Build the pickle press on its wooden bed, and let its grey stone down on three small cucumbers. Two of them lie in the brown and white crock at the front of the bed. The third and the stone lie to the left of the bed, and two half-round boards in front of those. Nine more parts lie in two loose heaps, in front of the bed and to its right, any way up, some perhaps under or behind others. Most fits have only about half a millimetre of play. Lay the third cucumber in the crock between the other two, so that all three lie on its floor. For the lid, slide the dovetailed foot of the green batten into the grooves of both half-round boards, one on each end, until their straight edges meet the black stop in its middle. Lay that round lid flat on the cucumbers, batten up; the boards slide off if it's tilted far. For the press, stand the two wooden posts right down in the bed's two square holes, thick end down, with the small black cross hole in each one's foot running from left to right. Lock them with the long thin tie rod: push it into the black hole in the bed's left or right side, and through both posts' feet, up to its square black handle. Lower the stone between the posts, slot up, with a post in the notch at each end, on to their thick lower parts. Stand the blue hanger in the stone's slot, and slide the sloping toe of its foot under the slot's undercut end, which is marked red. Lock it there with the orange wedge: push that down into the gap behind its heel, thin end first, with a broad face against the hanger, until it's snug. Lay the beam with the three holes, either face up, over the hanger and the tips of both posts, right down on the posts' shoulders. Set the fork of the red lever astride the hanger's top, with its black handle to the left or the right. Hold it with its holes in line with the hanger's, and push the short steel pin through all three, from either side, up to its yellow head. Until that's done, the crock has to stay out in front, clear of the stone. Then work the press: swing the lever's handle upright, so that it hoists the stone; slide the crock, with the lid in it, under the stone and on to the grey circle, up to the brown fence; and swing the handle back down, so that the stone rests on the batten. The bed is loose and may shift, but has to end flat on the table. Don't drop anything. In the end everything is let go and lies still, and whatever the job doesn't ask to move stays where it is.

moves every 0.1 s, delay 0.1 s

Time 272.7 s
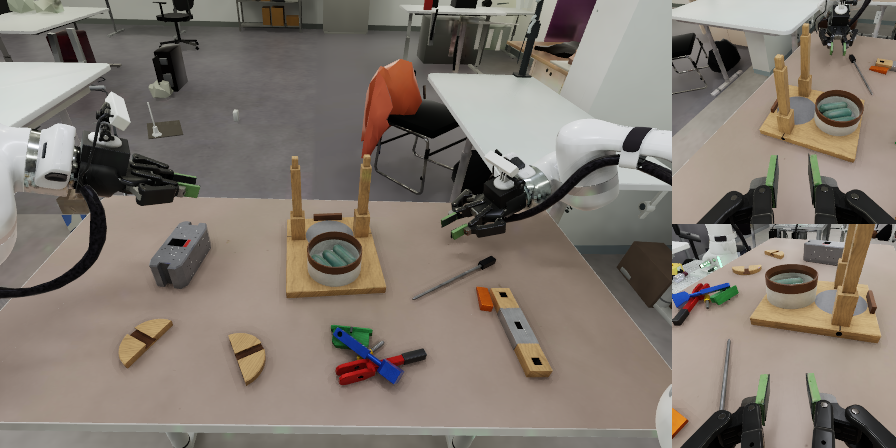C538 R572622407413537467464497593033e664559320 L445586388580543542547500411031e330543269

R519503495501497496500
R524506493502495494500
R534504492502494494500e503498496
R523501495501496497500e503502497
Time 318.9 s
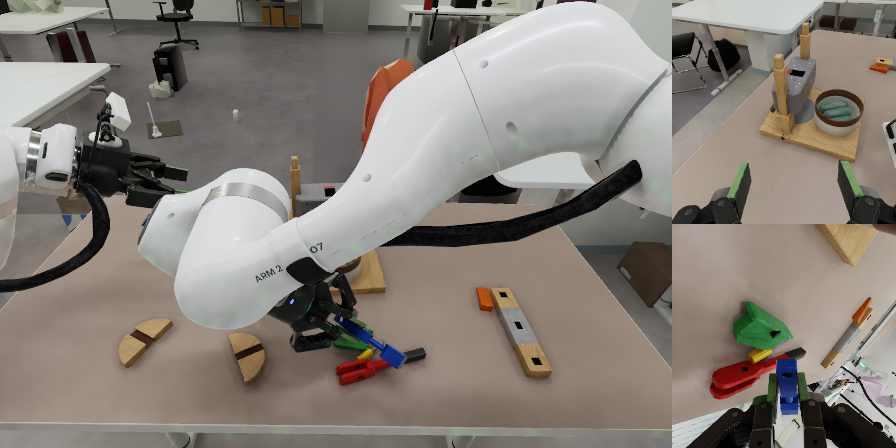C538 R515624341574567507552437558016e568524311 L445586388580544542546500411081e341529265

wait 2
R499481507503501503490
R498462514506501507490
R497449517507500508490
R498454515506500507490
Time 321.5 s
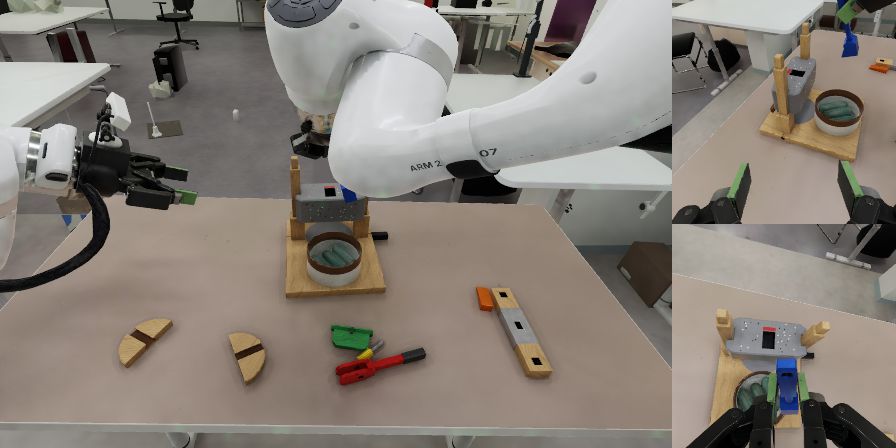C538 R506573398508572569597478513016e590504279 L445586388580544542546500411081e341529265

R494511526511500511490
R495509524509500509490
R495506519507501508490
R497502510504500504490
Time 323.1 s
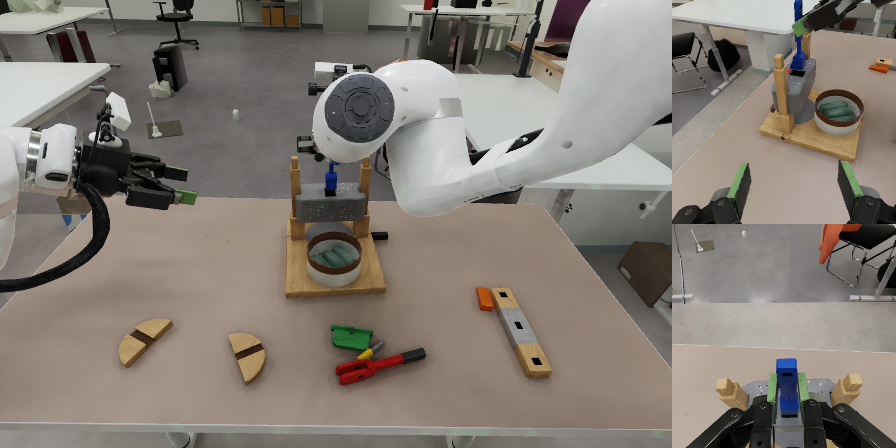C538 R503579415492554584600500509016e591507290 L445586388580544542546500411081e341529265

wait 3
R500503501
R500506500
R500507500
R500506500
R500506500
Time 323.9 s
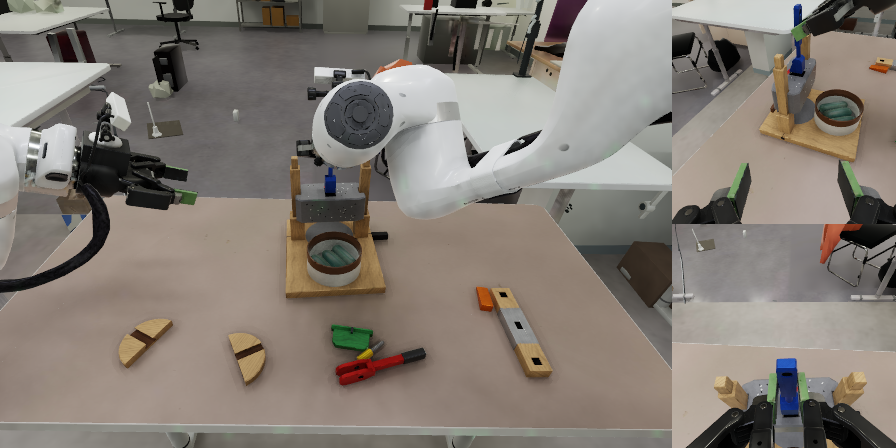C538 R503581415492554584600500509016e591507291 L445586388580544542546500411081e341529265

R501506500
R501506500
R501506500
R500506500
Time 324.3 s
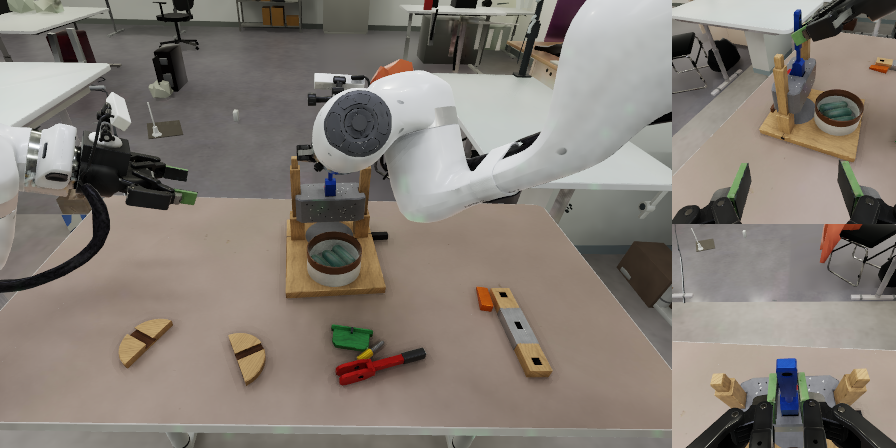C538 R503583415492554584600500509016e591507292 L445586388580544542546500411081e341529265

R500507499
R500506500
R500506500
R500507500
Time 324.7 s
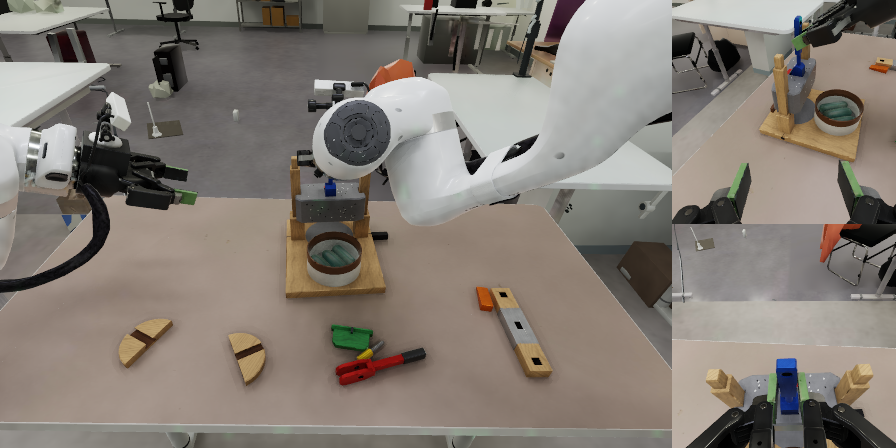C538 R503586415492554584600500509016e591508293 L445586388580544542546500411081e341529265

R500506499
R500506499
R500507499
R500508499
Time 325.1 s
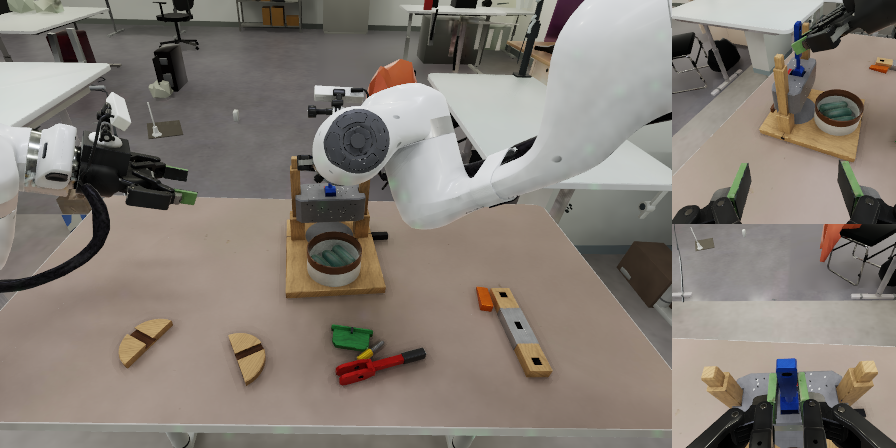C538 R503588415493554584600500509016e591508294 L445586388580544542546500411081e341529265

R500508499
R500504499
R500504499
R500504499
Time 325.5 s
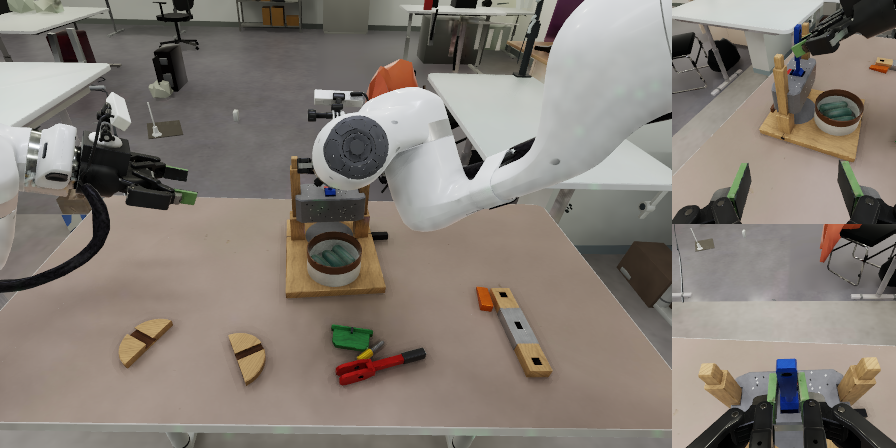C538 R503589415493553584600500509016e590508295 L445586388580544542546500411081e341529265

R500504499
R500504499
R500504499
R500500500
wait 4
R500500503
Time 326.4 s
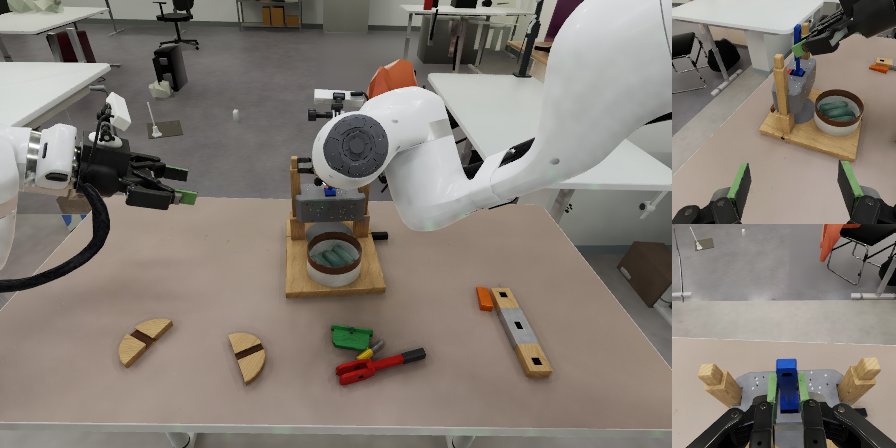C538 R503589415493554584600500509016e590508295 L445586388580544542546500411081e341529265

R500500505
R500501508
R500501508
R500501505
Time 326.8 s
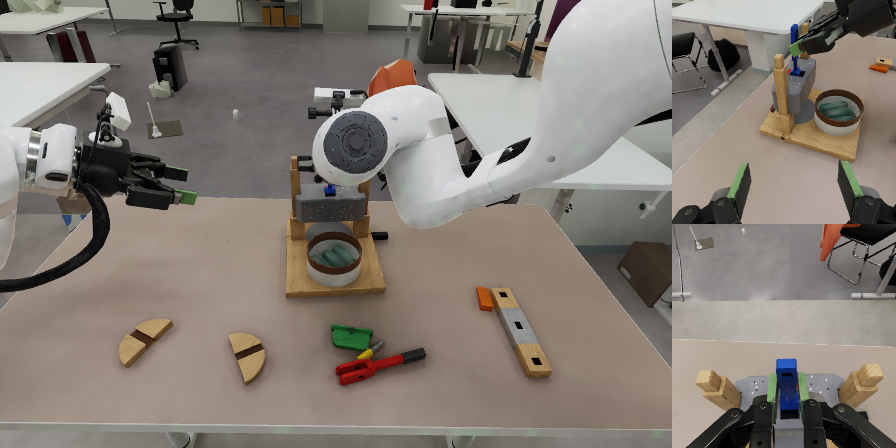C538 R503589417492554584600500509016e590509297 L445586388580544542546500411081e341529265

hold
hold
hold
R501501501500500499514
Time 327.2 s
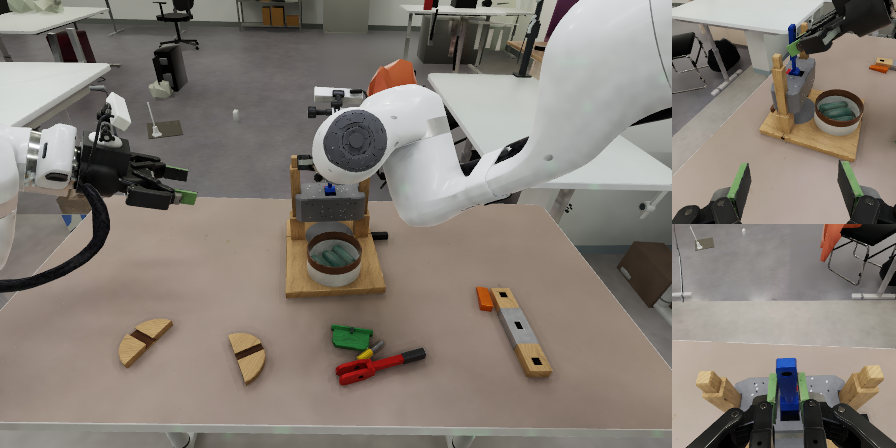C538 R503589418492554584600500509016e590509297 L445586388580544542546500411081e341529265

R500501500500500499514
R501501500500500500514
R500498500500500500505
R500497500
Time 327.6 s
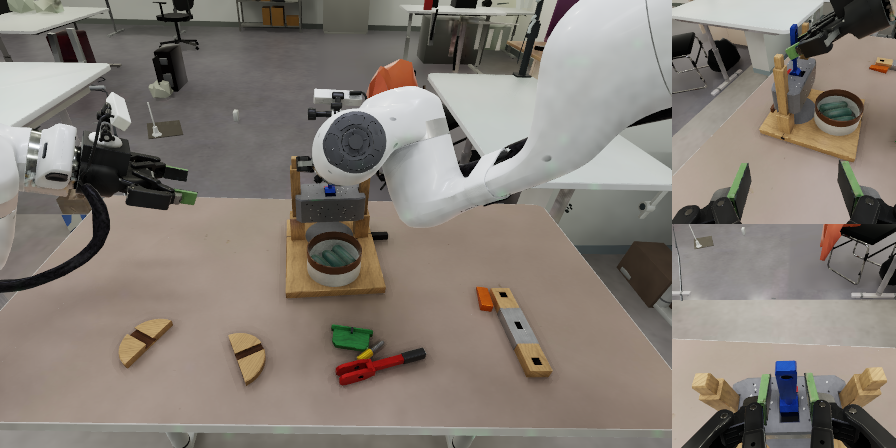C538 R503590418493554584600500509030e590509298 L445586388580544542546500411081e341529265

hold
hold
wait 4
R501492493
R501483486
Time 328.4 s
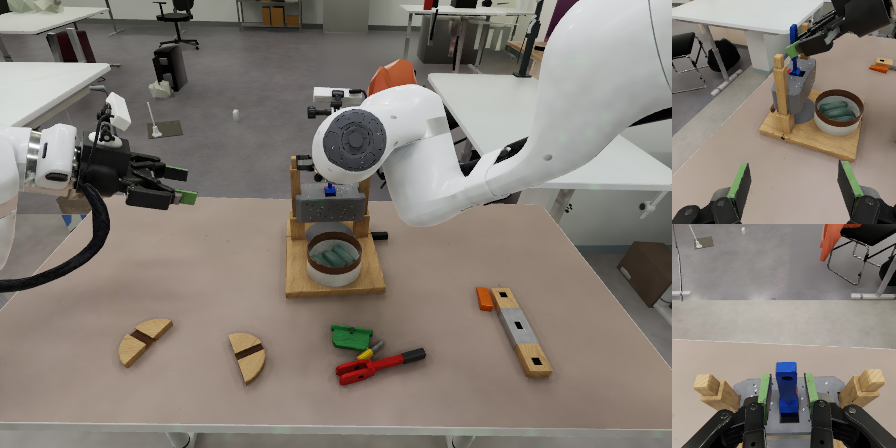C538 R503589417493554584600499509030e590508295 L445586388580544542546500411081e341529265

R502474479
R503474477
R502487487
R501498497
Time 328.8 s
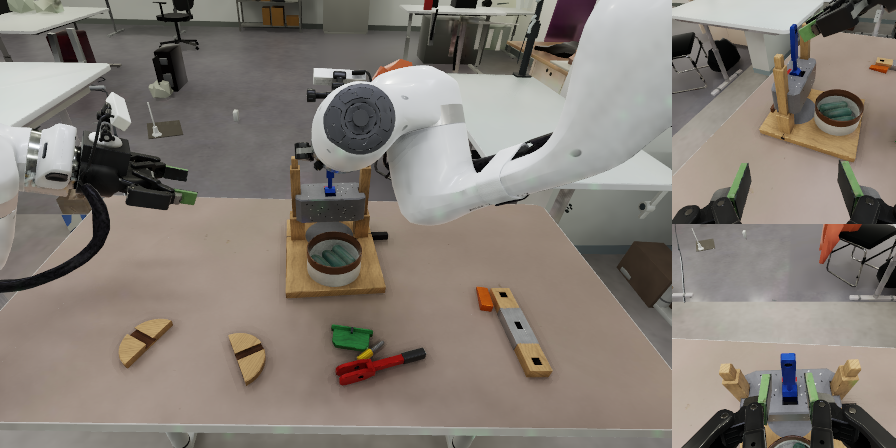C538 R503578409493553584600499509030e591506287 L445586388580544542546500411081e341529265

R500505503
R499501503
R498499500
hold
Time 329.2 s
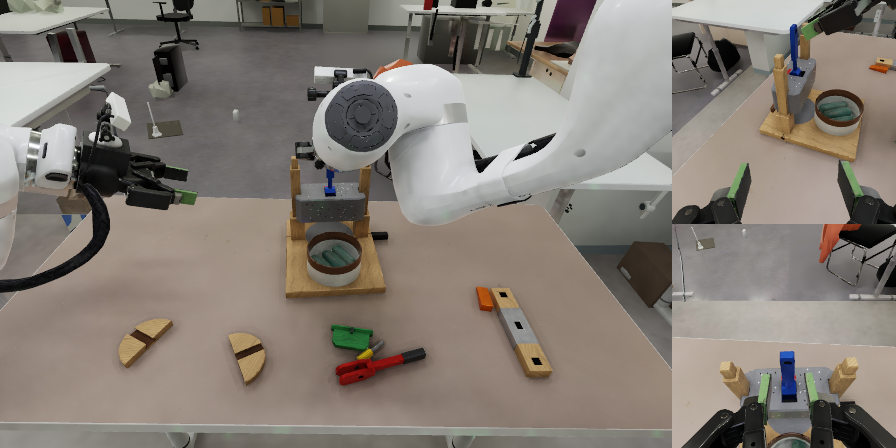C538 R503579410493554584600499509030e591505286 L445586388580544542546500411081e341529265

hold
hold
hold
R512507495497494498540
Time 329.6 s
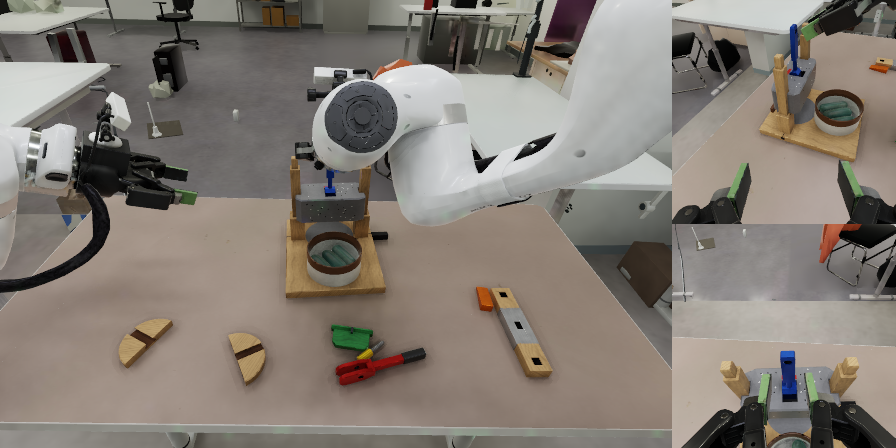C538 R503580410493554584600499509030e592505284 L445586388580544542546500411081e341529265

R524514490493489495540
R524511491494492496540
R520509490494492495534
R519514486493489494524
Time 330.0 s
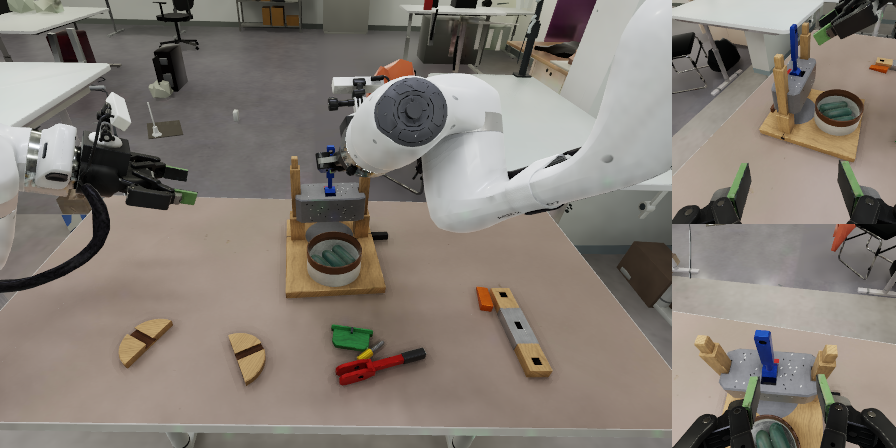C538 R511584407487561578598494521056e593504280 L445586388580544542546500411081e341529265

R521511491493492497515
R522508491494492496507
R521513487493489493500
R520510489494492496500
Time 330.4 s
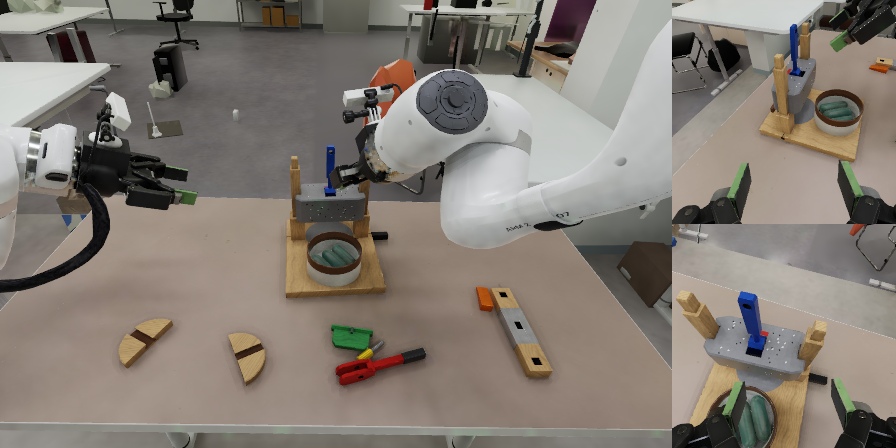C538 R519590403482569570593489535076e595504276 L445586388580544542546500411081e341529265

R520508490495492497500
R510505494496494497500
R519510491494492496500
R513505493496493497500
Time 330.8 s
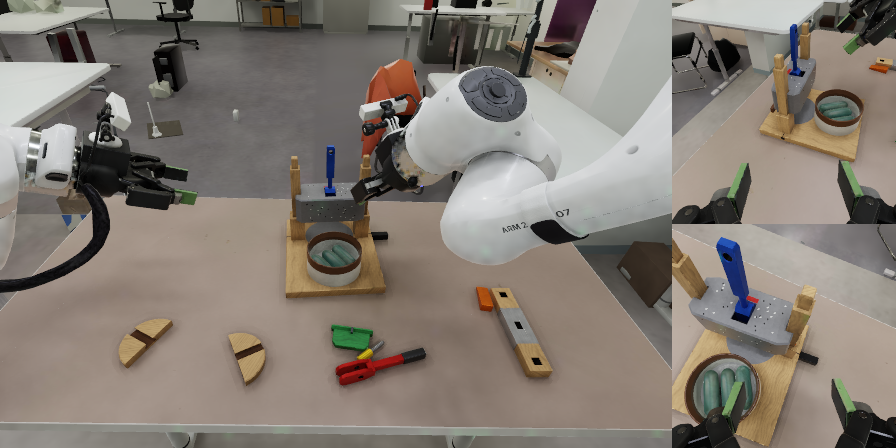C538 R527595399479576561587486548076e599503273 L445586388580544542546500411081e341529265

R520510489493492497500
R524512488493489494500
R520510490494492496500
R518508490494492497500
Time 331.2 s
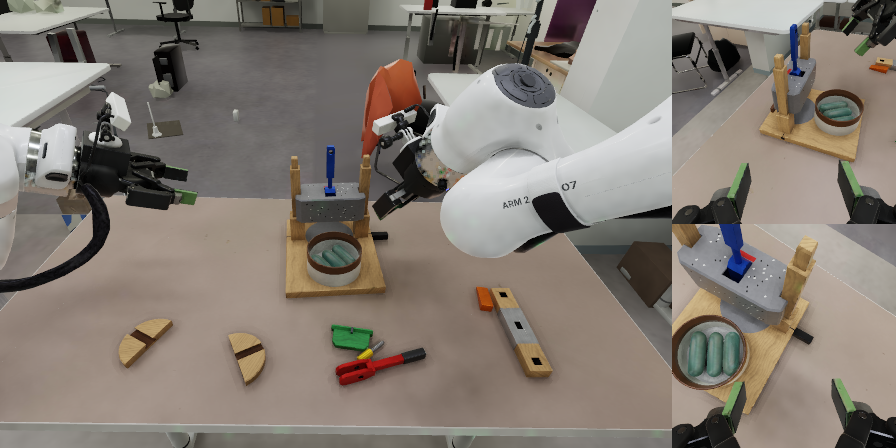C538 R536599395477583551579486559076e604503272 L445586388580544542546500411081e341529265

R523514488492489494500
R520509491494492496500
R519507491495492497500
R521514486493488495500
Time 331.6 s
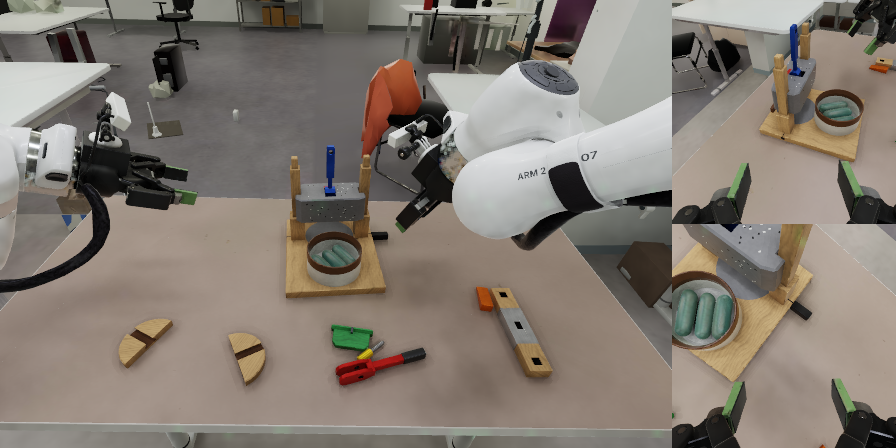C538 R543604391477588541571486569076e608503271 L445586388580544542546500411081e341529265

R520511491494492497500
R518507493494492497500
R521513487492488494500
R520509492494492496500
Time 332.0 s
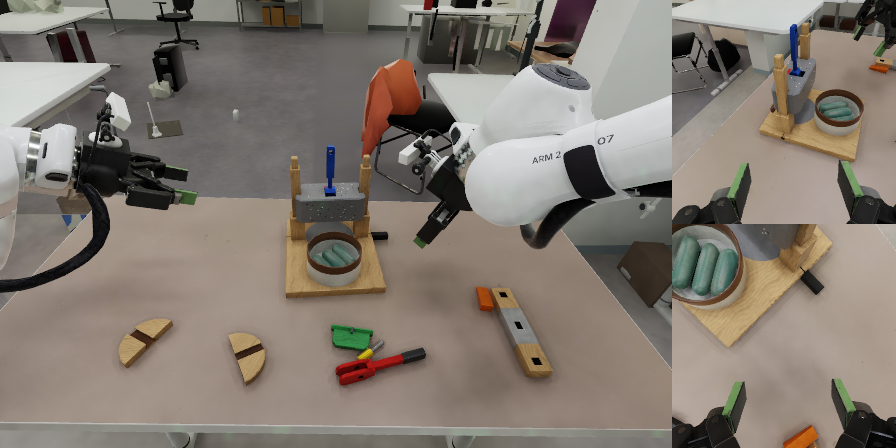C538 R552610386479593529559488580076e611503271 L445586388580544542546500411081e341529265

R518508493495493497500
R521513487493489495500
R520510491494492496500
R519509494495492496500
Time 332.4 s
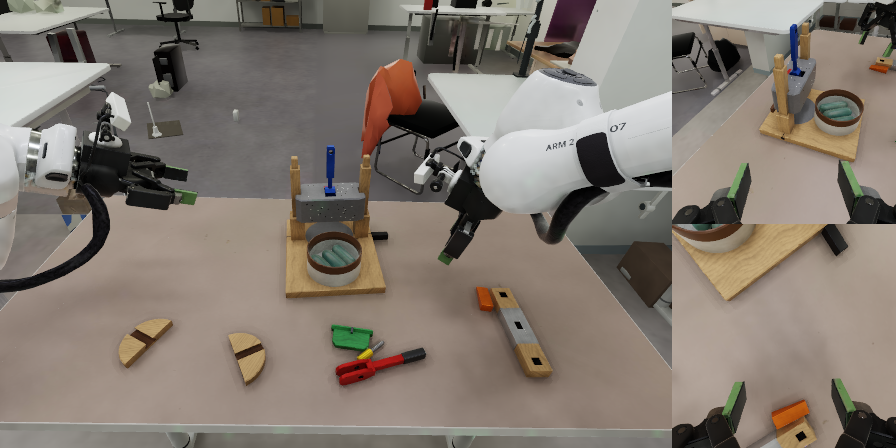C538 R561615382483597517547493588076e613503271 L445586388580544542546500411081e341529265

R522514489493489494500
R520511493494492496500
R517507495495493497500
R516509491494491496500
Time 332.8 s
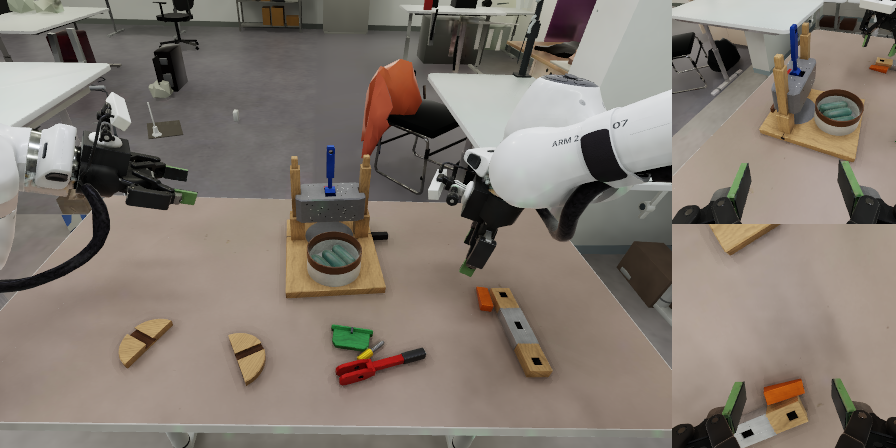C538 R569619378489599506533498594076e613503273 L445586388580544542546500411081e341529265

R520512492494492495500
R511505498497496498500
R507503497498497498500
R509504496497496498500
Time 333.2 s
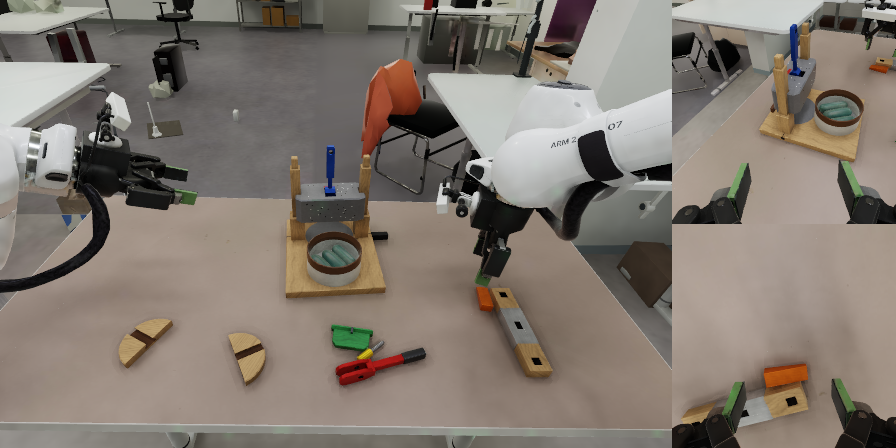C538 R575623375494600499525503597076e612503275 L445586388580544542546500411081e341529265

R511506496497496498500
R508504499498496499500
R506503498498497499500
R506503498498498499500
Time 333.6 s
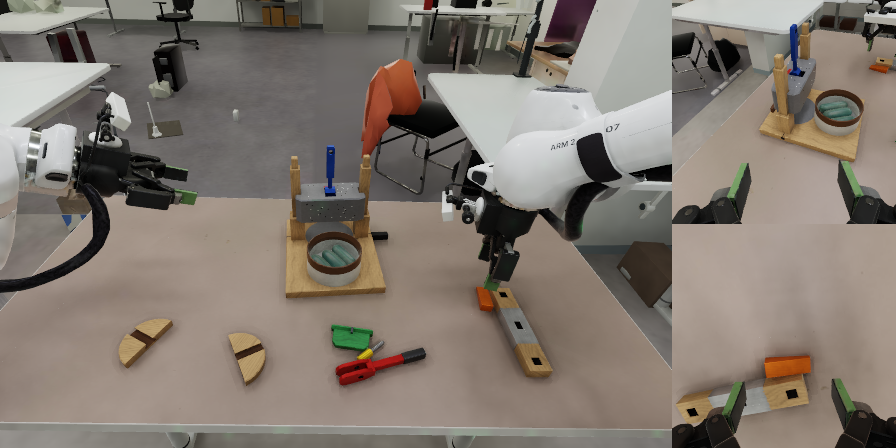C538 R579625374496600495521506598076e611503276 L445586388580544542546500411081e341529265

R506503499499497499500
R506503498499497499500
R504502498
R502501499
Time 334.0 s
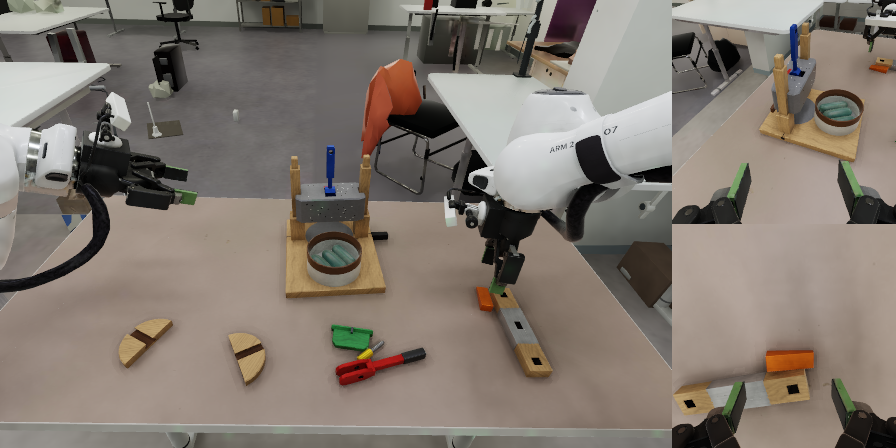C538 R581626372498600493517507598076e611503276 L445586388580544542546500411081e341529265

hold
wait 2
R500511500
R500521500
R500527500
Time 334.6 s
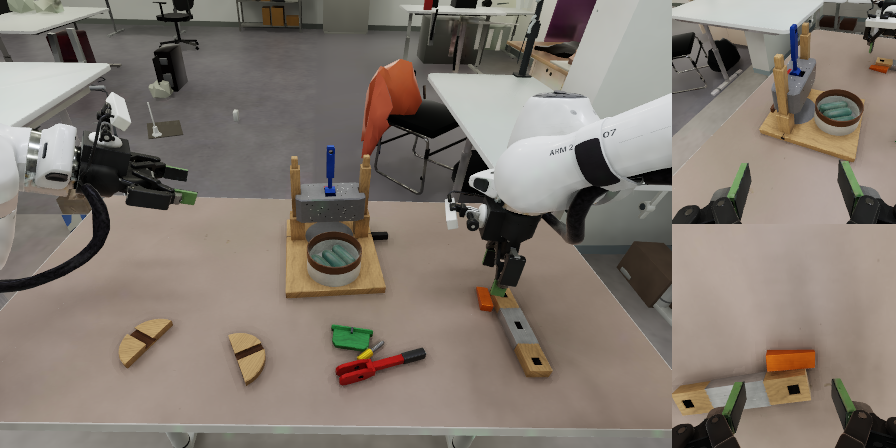C538 R581629372498600493517507598076e610503277 L445586388580544542546500411081e341529265

R499524500
R498517500
R498513500
R499506501
